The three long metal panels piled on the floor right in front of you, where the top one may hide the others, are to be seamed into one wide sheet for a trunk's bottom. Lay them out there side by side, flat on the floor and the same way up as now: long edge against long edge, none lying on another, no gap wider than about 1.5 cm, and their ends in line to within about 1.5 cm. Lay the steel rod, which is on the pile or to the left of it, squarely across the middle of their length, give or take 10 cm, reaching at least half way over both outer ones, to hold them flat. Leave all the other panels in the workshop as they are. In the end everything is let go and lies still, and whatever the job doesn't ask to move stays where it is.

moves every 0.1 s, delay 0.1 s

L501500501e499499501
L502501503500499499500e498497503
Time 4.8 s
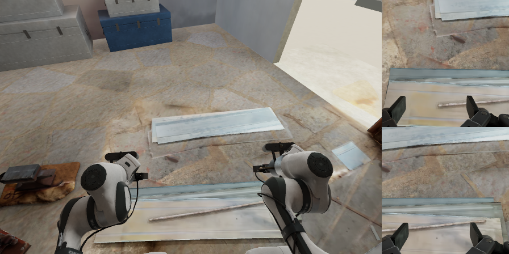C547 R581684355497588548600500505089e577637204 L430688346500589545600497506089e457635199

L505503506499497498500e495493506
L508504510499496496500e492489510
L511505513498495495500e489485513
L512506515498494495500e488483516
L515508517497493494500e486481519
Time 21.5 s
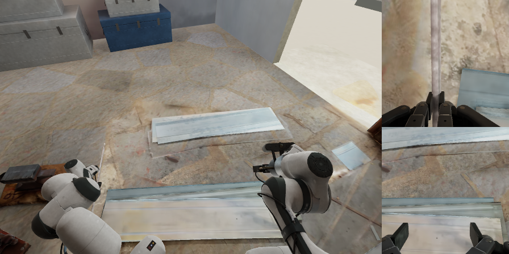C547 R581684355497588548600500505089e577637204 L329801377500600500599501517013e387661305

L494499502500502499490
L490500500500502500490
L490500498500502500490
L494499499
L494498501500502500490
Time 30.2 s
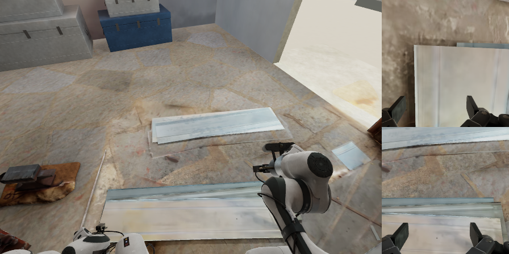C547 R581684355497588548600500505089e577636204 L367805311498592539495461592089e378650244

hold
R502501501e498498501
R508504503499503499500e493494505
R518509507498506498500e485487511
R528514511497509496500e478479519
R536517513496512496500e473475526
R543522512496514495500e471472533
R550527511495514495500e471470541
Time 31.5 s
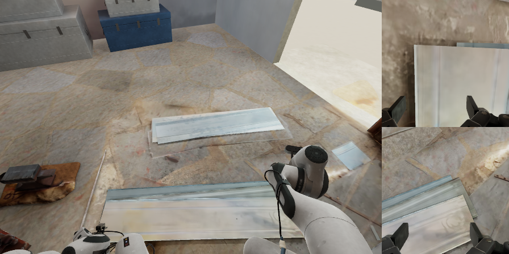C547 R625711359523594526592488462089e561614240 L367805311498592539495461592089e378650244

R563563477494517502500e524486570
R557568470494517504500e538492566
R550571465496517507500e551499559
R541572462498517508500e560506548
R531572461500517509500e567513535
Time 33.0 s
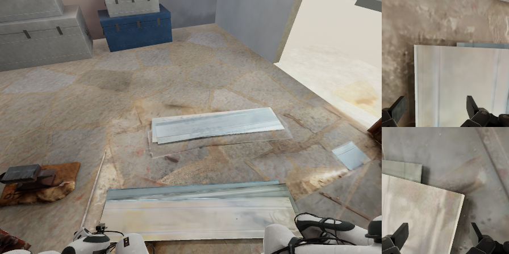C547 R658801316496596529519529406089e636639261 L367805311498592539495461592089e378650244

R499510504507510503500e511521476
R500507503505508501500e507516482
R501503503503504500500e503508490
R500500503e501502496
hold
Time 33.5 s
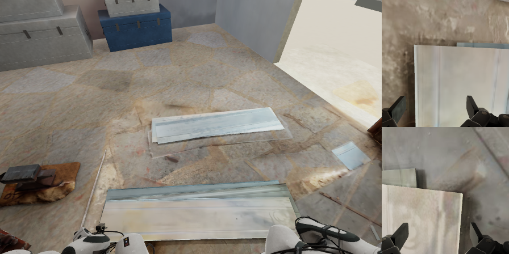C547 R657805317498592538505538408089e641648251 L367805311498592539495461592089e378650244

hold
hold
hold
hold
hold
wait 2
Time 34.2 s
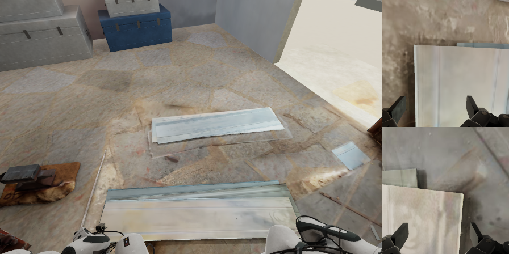C547 R657805317498592539505539408089e641649250 L367805311498592539495461592089e378651244

hold
R499511499 L499512500
R498520499 L499521499
R500521499 L498522500
R502516500 L498518501
R502511499 L498512500
R501510498 L498511500
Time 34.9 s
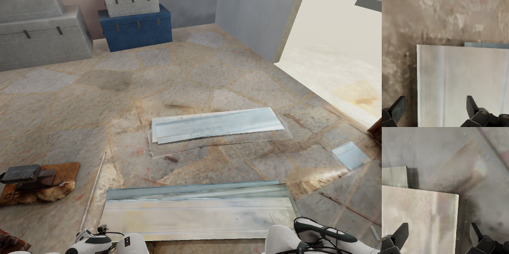C547 R657812316498592539505539408089e645655251 L367812311499592539494461592089e374657244

R501510499 L499511500
R501508499 L499509499
R501507500 L499508500
R501505500 L499506500
R502504500 L499505500
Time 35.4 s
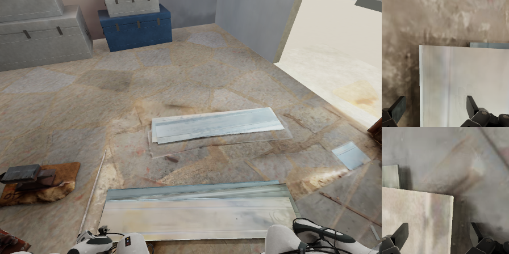C547 R656816316498592539505539408089e646659251 L367816311499592539494461592089e373661244

R501503499 L499505500
R501504500 L499505500
R501504500 L500505500
R501504500 L500505500
R501504499 L499505500
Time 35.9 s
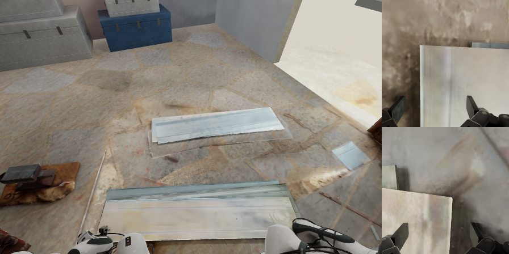C547 R657818316498592539505539408089e647660251 L367817311499592539494461592089e372662245

R501505499 L499505500
R501506499 L499505500
R501507499 L499506500
R501507499 L499506500
R501507499 L499506500
R501507499 L499506500
R501507499 L499506500
R501507499 L499506500
R501507499 L499506500
R501507499 L499506500
R501507499 L499506500
R501507499 L499506500
R501507499 L499506500
R501507499 L499506500
R501507499 L499506500
R501507499 L499506500
R501503500 L499502500
R501499501 L499498501
R501498504 L499497503
R500497507 L500496504
R500497510 L501499505
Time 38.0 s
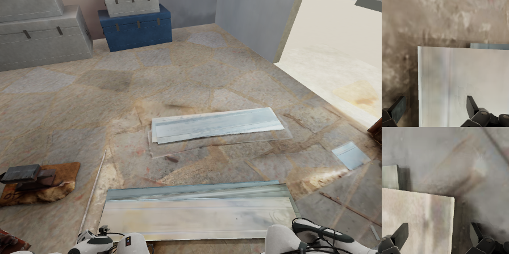C547 R656817317498592539505539408089e647660252 L367817312498592539495461592089e372662245

R500498511 L500501505
R501499512 L499501505
R501500511 L499501506
R501500513 L499501505
R500500515 L499501504
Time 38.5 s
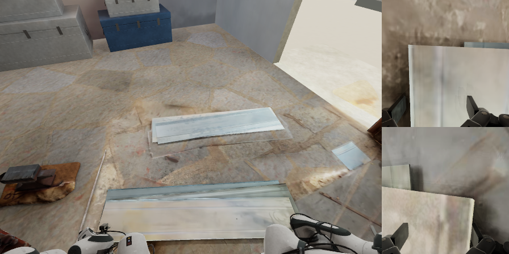C547 R656817323498592539505539408089e648660258 L367817314499592539495461592089e372662248

R500501518 L499501503
R499501521 L500502503
R499501522 L499502503
R500500522 L499502504
R500500522 L499502504
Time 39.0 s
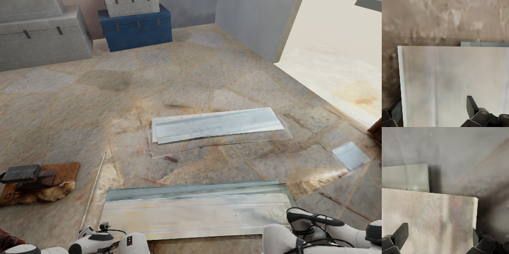C547 R656817332498592539505539408089e648661265 L367817316499592539495461592089e372662249

R500500522 L499501503
R499500521 L499501503
R500500521 L499501504
R500500516 L499501506
R500501512 L499502509
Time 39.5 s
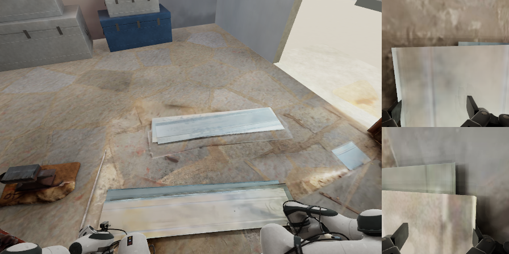C547 R655817342498592539505539408089e648661273 L367817317499592539495461592089e371662250

R500500509 L498502511
R501500509 L499502512
R501500510 L499501512
R501500509 L499501511
R500500509 L499501513
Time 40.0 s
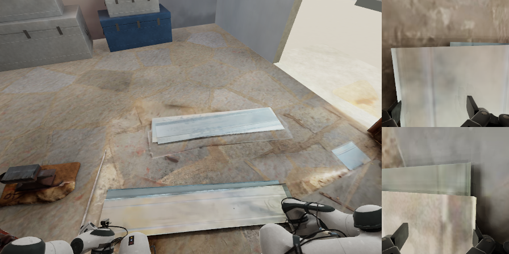C547 R655817346498592539505539408089e648661277 L366817321498592538495462592089e371662254

R500500509 L499501513
R500500511 L499501514
R500500512 L499501514
R500500511 L500501513
R500499510 L500501513
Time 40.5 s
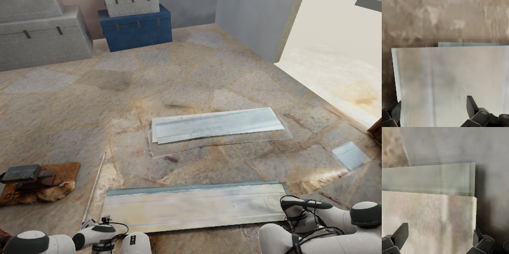C547 R655817349498592539505539408089e647662280 L366817326498592538495462592089e371662259

R500499510 L500501513
R500499511 L499501514
R500499512 L499501514
R500499512 L499501513
R500499511 L499501513
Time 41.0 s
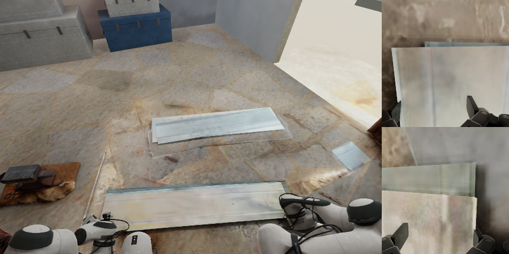C547 R655817353498592538505539408089e647662283 L366817331498592538495462592089e371663263

R500500511 L499501513
R500499511 L499501514
R500499513 L500500515
R500499513 L500500515
R500499513 L500500514
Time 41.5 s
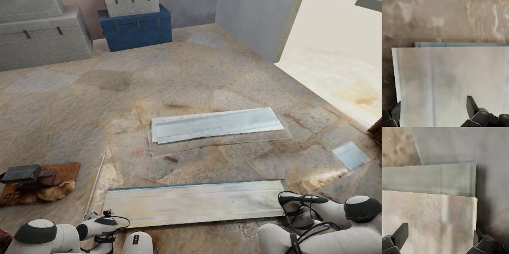C547 R654817356498592538505538408089e646662285 L365817335498592538495462592089e371663267

R500499512 L499501514
R500499513 L499501515
R500499513 L499501515
R500498513 L499500514
R500498513 L499501514
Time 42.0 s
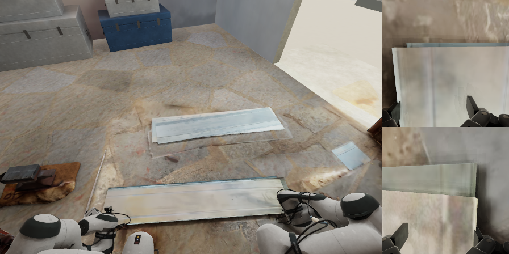C547 R654817360498592538505538408089e646663288 L365817340498592538495462592089e372663271

R500498512 L499501514
R500499512 L499501514
R500499512 L500501514
R500499513 L500501514
R500498513 L500501514
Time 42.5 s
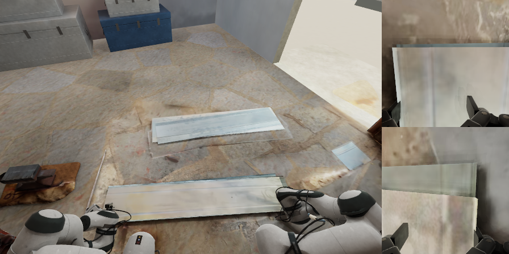C547 R654817363498592538505538408089e645663291 L365817345498592538495462592089e372663275

R500498513 L499501515
R500499512 L499501515
R500499512 L499501515
R500499512 L499501515
R501499512 L500501514
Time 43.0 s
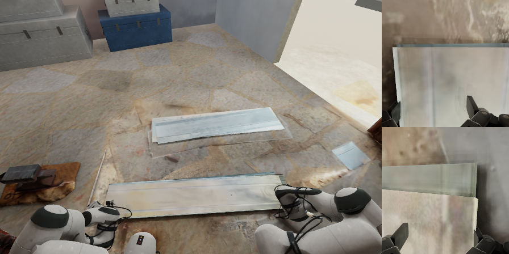C547 R654817367498592538505538408089e644663294 L365817350498592538495462592089e373663279

R501498512 L500500514
R501499512 L500501514
R500499511 L499501513
R500499510 L499501511
R500499510 L499501511
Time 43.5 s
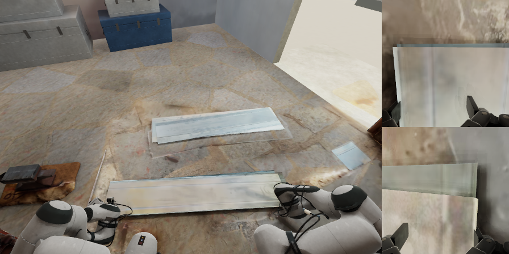C547 R654817370498592538505538408089e643663296 L364817354498592538495462592089e374663283

R500498510 L499501512
R500498510 L499501512
R501498508 L500501509
R501499506 L500501505
R501499504 L500501504
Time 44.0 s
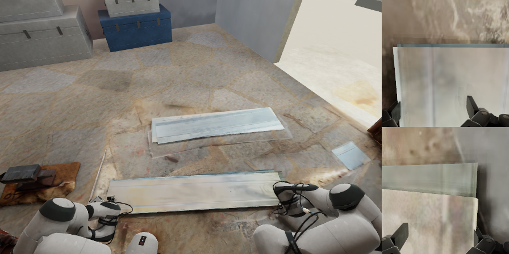C547 R653817372498592538505538408089e642664298 L364817357498592538495462592089e375663285

R501499504 L500501504
R501499504 L500501504
R501499504 L500501504
R501499504 L500501504
R501499504 L500501504
R501499504 L500501504
R501499502 L500500504
L500500503
L500500502
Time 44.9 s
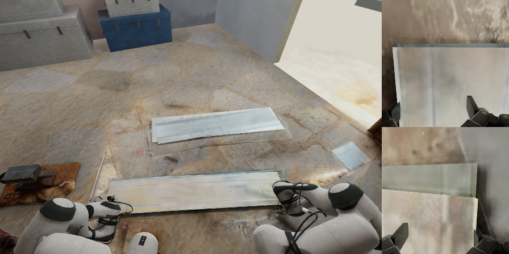C547 R654817374498592539505539408089e642664299 L364817357498592538495462592089e375664285

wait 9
R500500502 L500500505
R499500504 L500500508
R499500505 L499500509
R499500504 L500500506
R499501502
hold
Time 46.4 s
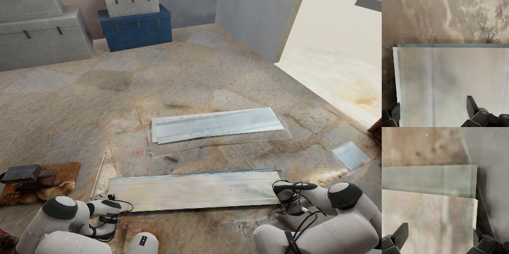C547 R654817375498592539505539408089e642664299 L364817360498592539495461592089e376664287

hold
hold
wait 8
R499488498 L500488496
R499475495 L500475493
R500473497500494500500 L498474496500506501500
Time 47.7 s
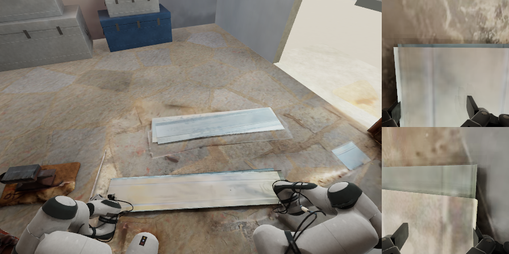C547 R654815375498592539505539408089e641663299 L364815359498592539495461592089e376662287

R500482499499488500500 L496483501499512501500
R502498502498484500500 L495498506498516501500
R502502505498483499500 L493501508498518501500
R502502507498483499500 L493500510498518501500
R502502506498482498500 L491501508498518501500
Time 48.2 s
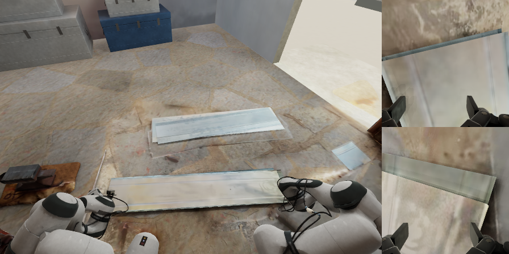C547 R654808378491593536529537412089e639656297 L363808363506593537519463591089e380654287

R503502505498482498500 L492502507498518502500
R503502505498483499500 L493502508498518502500
R503502506497483499500 L493502508498518501500
R503503507498482499500 L492502508498518501500
R503503507498482498500 L491502508498518501500
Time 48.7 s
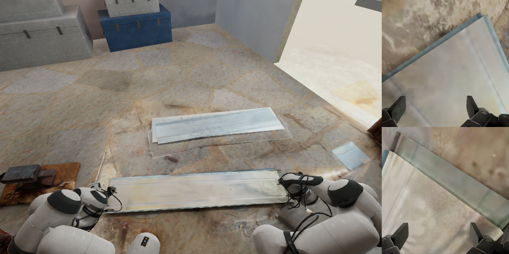C547 R655808384483594529557533425089e639657299 L360808368515594530549466580089e381655290

R503503506498482499500 L492502508498518502500
R503502506498482499500 L492502509498518502500
R503501507498483499500 L491502509498517502500
R503502506498483498500 L491503508498517501500
R503503506498482498500 L491503508498518501500
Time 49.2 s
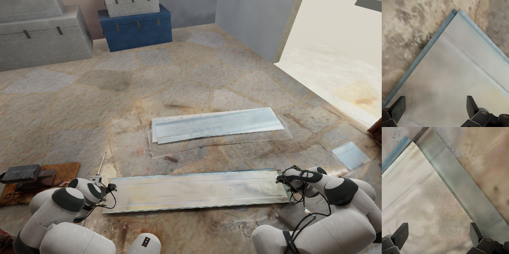C547 R656807389478596520580529447089e639660303 L357808374520596522574471561089e381658293

R504502507498482499500 L492503508498518501500
R504502507498482499500 L492502509498518501500
R504502506498482499500 L492502509498518501500
R503502506498483499500 L491502509498518502500
R502503502498490500500 L494502504499510501500
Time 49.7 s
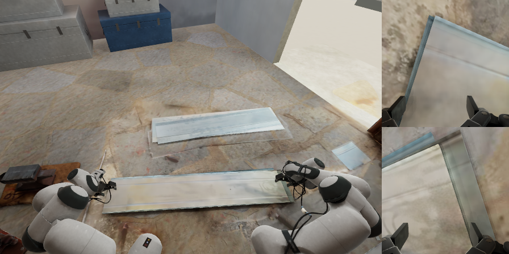C547 R657807394476597509594525476089e638665307 L353808379523597511591474533089e381663297

R503503501498492499500 L496502503499508500500
R503503501499490499500 L495502502499510500500
R503502503499489499500 L493502505498511501500
R502502500499493500500 L495502504499507501500
R502502499499494500500 L496502502499507501500
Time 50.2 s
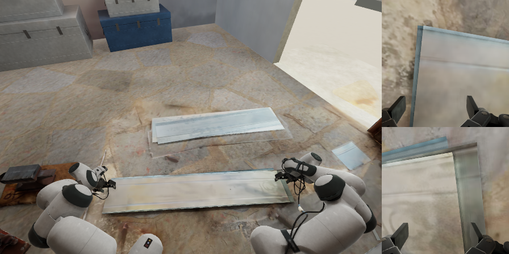C547 R658807398477597503597523493089e637668310 L352808382523597505596476517089e381666300

R503502500499491500500 L494502500499509500500
R503502503499490499500 L494502503499510501500
R502502501499494500500 L496502503500506500500
R501503497 L498503499
R502503494 L497502496
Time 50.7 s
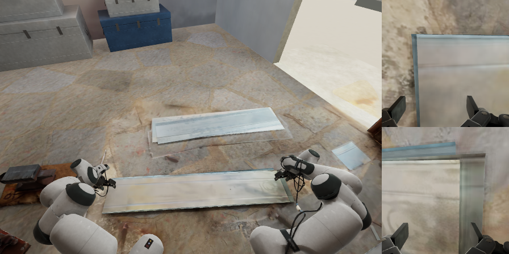C547 R658807400478598500597522504089e636670313 L351808385522597501597478505089e382668303

R502502495 L498502498
R501502496
R501502496 L499502499
R501502496 L498501498
R501502496 L498501498
R501502496
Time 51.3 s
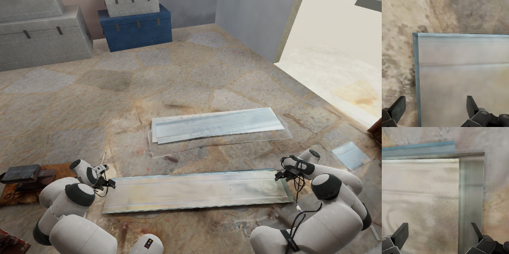C547 R659807400478597499597522504089e636671312 L350808384523597501597477505089e382669302

R500501497
hold
hold
hold
hold
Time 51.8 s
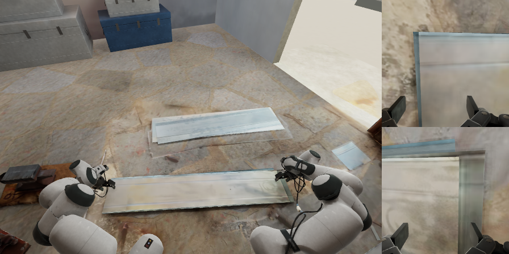C547 R659808399477597499597523505089e636671312 L350808384523597501597477505089e381670302

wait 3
R496508503 L504508502
R492517507 L508516503
R492520508 L508519504
R497516505 L503515502
R498507501 L502506500
R495505500 L505503500
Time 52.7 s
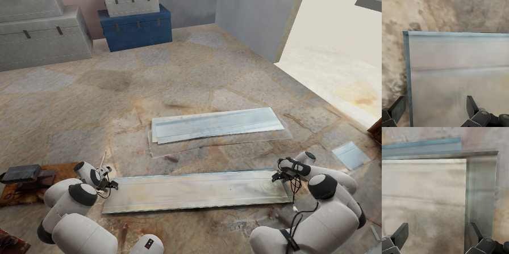C547 R656814400477597499597523505089e636675314 L353815384524597501597476505089e382673304

R490504501 L511502501
R489502501 L512501501
R489500500 L511499500
R485500499 L515498500
R485500500 L515498500
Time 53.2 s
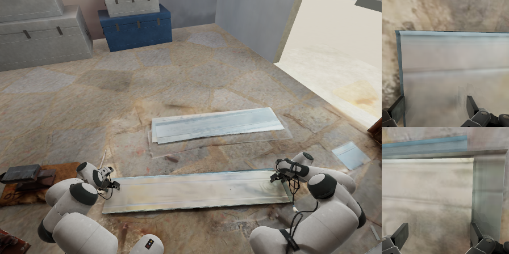C547 R653815400478598500597522505089e636674315 L355816385522598502597478505089e382673304

R486500501 L515498501
R486498501501499502500 L515496501501500498500
R486495501503499502500 L515494501503500498500
R486492496505500502500 L515491496505500498500
R486492491506500503500 L515490491506500498500
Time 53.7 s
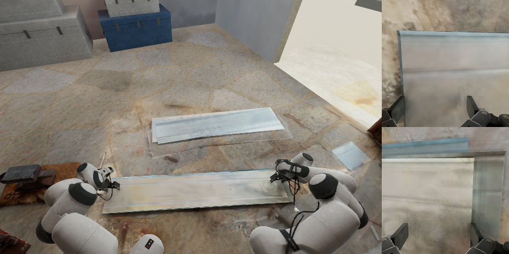C547 R653814400480598503598520506090e636672313 L355815384520598504598479505090e382670303

R486495483504500503500 L515494483504500498500
R487498479502500503500 L516497480503501498500
R487499477501500503500 L515498479
R487499478502499502500 L516498479502500498500
R486499477503499502500 L515497477503500498500
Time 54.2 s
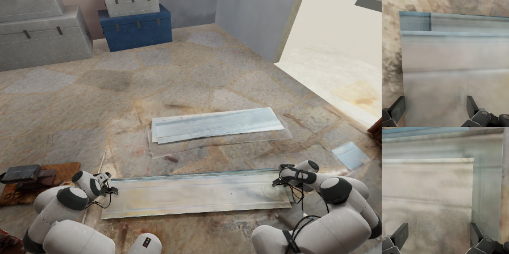C547 R653813390479597509598521507090e640666305 L355813375520597511598479504089e379664295

R486499478503500502500 L515498478504501498500
R487499477504500503500 L516498477504501498500
R487499478505499503500 L516498479505501498500
R487500477504499503500 L516498478504501498500
R487501477502500502500 L516499477503501498500
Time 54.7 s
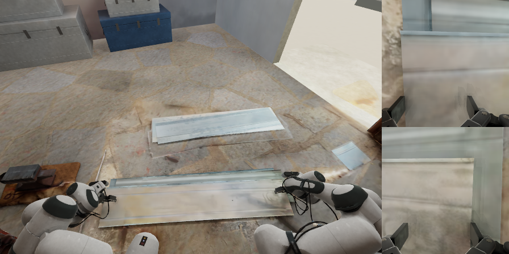C547 R654812378478596516598520509090e643662296 L356813363520596518598479502090e376660286

R486501478 L516500478500501498500
R487502478498499502500 L516501480498500498500
R487503476497499502500 L516502478497501498500
R487504477496499502500 L516502478497501498500
R487503477497500502500 L516501477497501498500
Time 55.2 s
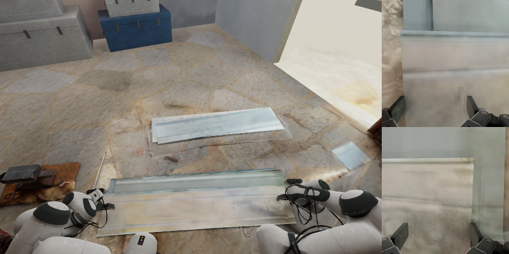C547 R654813368478596516598520509090e644660290 L356814352520596517598479502090e375658280

R486504477497500502500 L515501477497500498500
R487503476497500502500 L516501478497500498500
R487503476497499502500 L516502478498501498500
R487502477498499502500 L516501477498501498500
R487503476498500502500 L516501477
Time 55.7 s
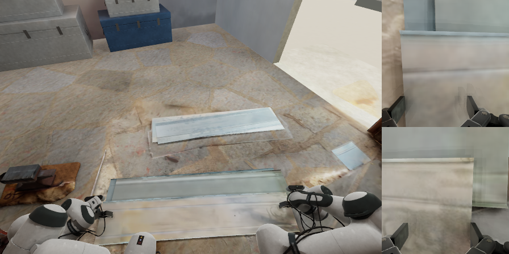C547 R654815356479597511598520507090e644657287 L356815340520597513598479503090e376656277

R487503476 L516500477498501498500
R487502476498499502500 L516501478
R487501478498499502500 L516500479498500498500
R487501480 L516500481
R487502486 L516499486
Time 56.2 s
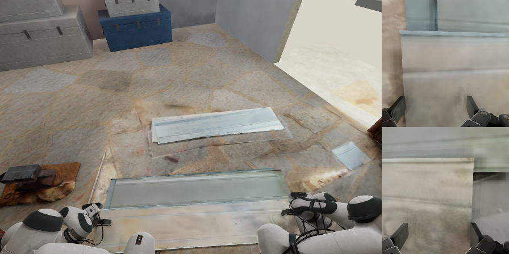C547 R654816343479597509598520507090e644654282 L356816327520597511598479504090e376654272

R487502488 L516499490
R487501490 L516499491
R486501490 L516499492
R486501492498500502500 L515500493499501497500
R486501494 L515500496499501497500
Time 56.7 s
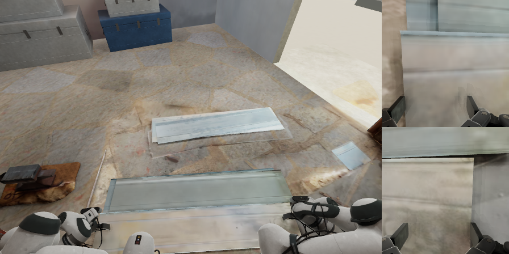C547 R654816337479597509598520507090e644653280 L356817322520597511598480504090e376653269

R487501494 L516500495
R487501493 L516499495
R487501493 L516499494
R486501496 L515499497
R486501498 L515499500
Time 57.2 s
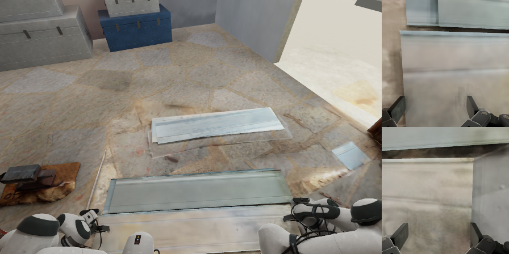C547 R654816335479598508598520506090e644653279 L356817319521597510598479504090e376653268

R487501499 L516499501
R487501499 L516499501
R487501499 L516499501
R487501499 L516499501
R487501499 L516499501
R487501499 L516499501
R487501499 L516499501
R487501499 L516499501
R487501499 L516499501
R487501499 L516499501
R487501499 L516499501
R489504501497499502500 L518503500496500498500
R490508502494499502500 L520506500494500498500
R491510504492499502500 L520508502492500498500
R490510506493500502500 L519507503493500497500
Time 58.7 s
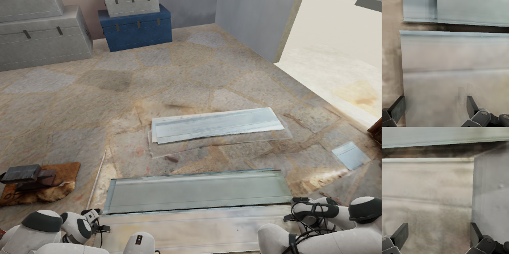C547 R655817335480598503598520506090e643653281 L358818319520598506598480505090e376653271

R488507505496500503500 L517505502496500497500
R487504505498500503500 L516503502499500497500
R486502507 L515501502
R486502508 L515500504
R486502508 L515500506
